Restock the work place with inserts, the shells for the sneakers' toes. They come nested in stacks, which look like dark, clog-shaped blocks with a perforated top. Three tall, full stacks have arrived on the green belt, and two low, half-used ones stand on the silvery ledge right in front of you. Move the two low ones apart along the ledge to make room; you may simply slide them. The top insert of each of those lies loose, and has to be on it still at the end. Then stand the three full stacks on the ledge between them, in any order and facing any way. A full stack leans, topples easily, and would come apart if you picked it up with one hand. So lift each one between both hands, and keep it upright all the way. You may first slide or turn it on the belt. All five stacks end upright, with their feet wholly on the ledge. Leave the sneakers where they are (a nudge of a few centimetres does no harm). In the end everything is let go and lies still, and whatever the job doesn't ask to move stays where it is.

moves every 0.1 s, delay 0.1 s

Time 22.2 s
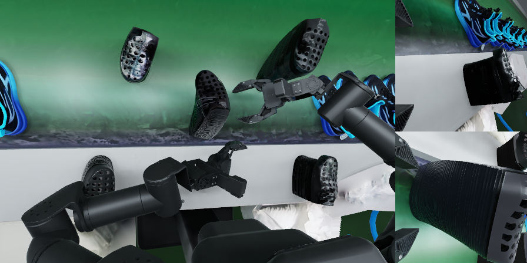C601 R567699260429566478486518597090e664621212 L578695214584554505490524403108e444645184

L464496507508496502500
L478497505505497501500
L479497505506498501500
L472495508509497501500
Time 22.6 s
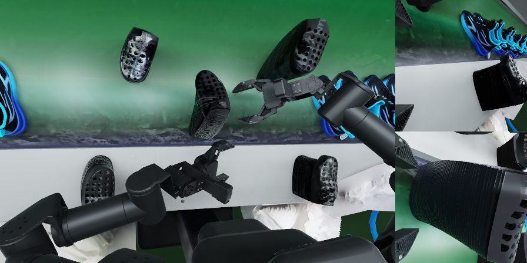C601 R567699260429566478486518597090e664621212 L567693216583554514494533406108e435636180

L465497509510496502500
L478498504505498501500
L478499506506498502500
L472497511510496502500
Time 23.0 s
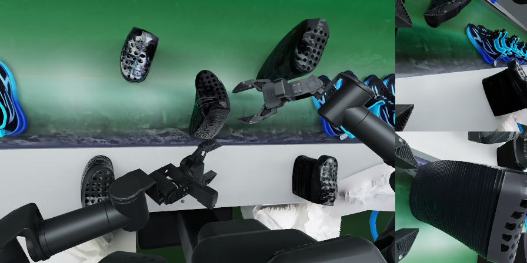C601 R567699260429566478486518597090e664621212 L556692220581554524498544410108e428626178

L466498511511496503500
L468500514510496503500
L470501518511495503500
L472503518511495503500
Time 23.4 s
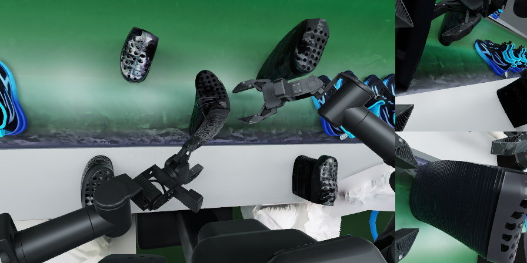C601 R567699260429566478486518597090e664621212 L543691227576551539503558419108e423616178

L476506520509496503500
L478507526509496504500
L479507531510496504500
L487504519506498502500
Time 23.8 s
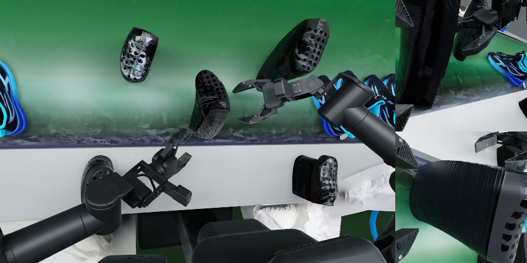C601 R567699260429566478486518597090e664621212 L533693237571549551504569428108e422613178

L489505520506498502500
L488507527508497502500e504511496
L487509531508497502500e505513496
L491507520504498501500
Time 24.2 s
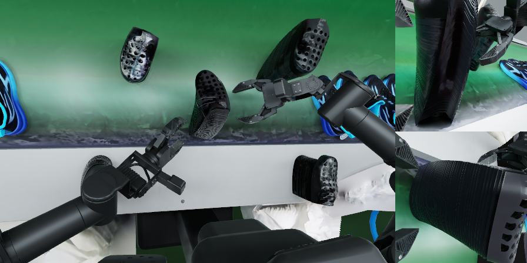C601 R567699260429566478486518597090e664621212 L528696246568546557505576435108e423615178

L492505517504498501500
L493504516504498501500
L494504514504498501500
L496503512504499500500
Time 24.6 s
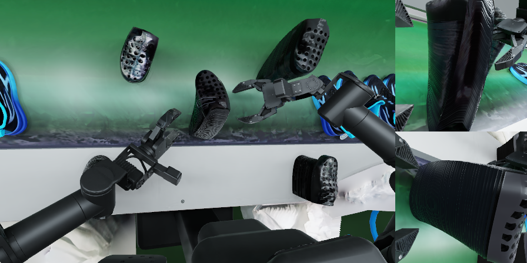C601 R567699260429566478486518597090e664621212 L525698252565544562505579439108e424618178

L497503510
L497502508502499500500
L497501507
L498502506501499501500
